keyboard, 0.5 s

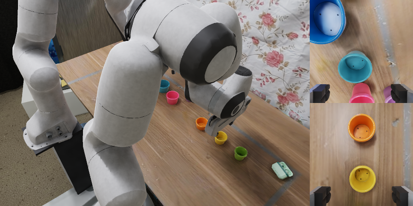R 267 748 614, 0 100 0, 77 0 64, 77. L 47 742 949, 13 94 -31, 95 -3 31, 77. Camera 837, 0 70 71, 100 0 0

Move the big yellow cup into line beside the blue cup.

L> a35 f1 w54 i8 e5 j2
